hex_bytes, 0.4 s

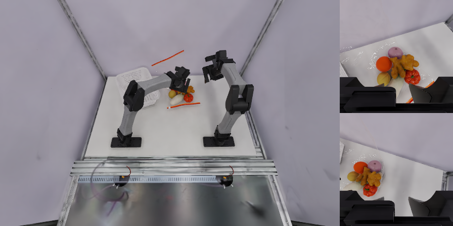R 268 784 728, -19 83 52, 94 1 33, 73. L 49 837 690, 20 78 59, 94 2 -34, 74. Camera 955, -2 86 51, 100 2 0

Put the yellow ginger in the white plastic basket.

80080080080080080002A7F78148B08767FC768000
